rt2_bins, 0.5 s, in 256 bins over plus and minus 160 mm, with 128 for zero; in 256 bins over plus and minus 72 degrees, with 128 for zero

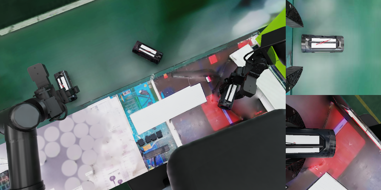R 170 -375 27, -24 28 -93, 76 65 0, 59. L 467 284 134, 37 -1 -93, -3 -100 0, 81. Camera 158 75 978, 19 -9 -98, -44 -90 0

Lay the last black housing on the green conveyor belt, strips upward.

0 172 136 176 128 128 104 140 128 128 128 128 128 128 59
